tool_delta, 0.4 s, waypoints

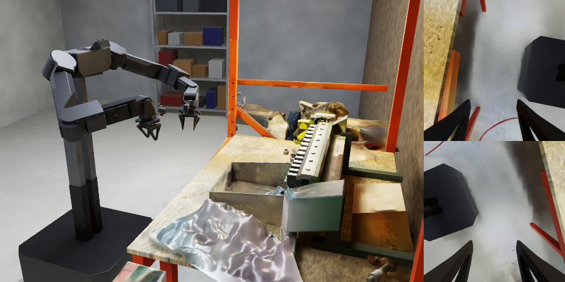R -274 610 1728, 15 98 16, 74 0 -67, 52. L -122 655 1996, -8 88 -46, -98 0 18, 57. Base. Camera 797, 0 34 94, 100 0 0

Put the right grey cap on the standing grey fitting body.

R500500500500501499499 L501500500499501501502 B508498502
